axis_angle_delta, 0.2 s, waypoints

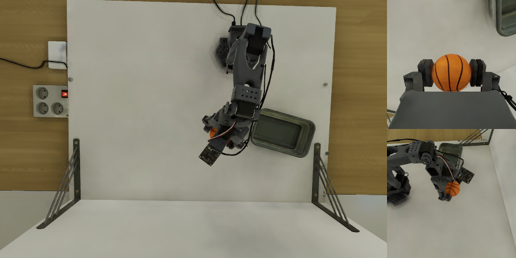R 217 -46 94, 34 -10 -93, 57 81 12, 57. Camera 163 -131 726, 6 2 -100, -2 100 2

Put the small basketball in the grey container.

position: -0.2 2.4 0.1; rotation: 0.37 0.12 0.92 2.7; gripper: 4.4
